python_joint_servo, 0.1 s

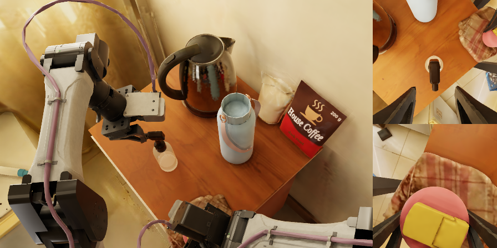R joints 62 90 42 -17 3 8, 164 60 49, 24 36 -90, 81 -59 -2, 70. L joints -4 119 120 -94 21 93, 374 143 212, -7 -35 -94, -99 13 2, 47. Camera 5 -3 862, 48 6 -87, -11 -98 -13
right.servo_j([1.081, 1.575, 0.738, -0.294, 0.049, 0.134])
right.gripper.move(0.070)
left.servo_j([-0.074, 2.072, 2.090, -1.635, 0.362, 1.629])
left.gripper.move(0.047)

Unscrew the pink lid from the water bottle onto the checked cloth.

right.servo_j([1.098, 1.646, 0.702, -0.165, 0.083, 0.164])
right.gripper.move(0.056)
left.servo_j([-0.072, 2.061, 2.085, -1.635, 0.382, 1.629])
left.gripper.move(0.046)
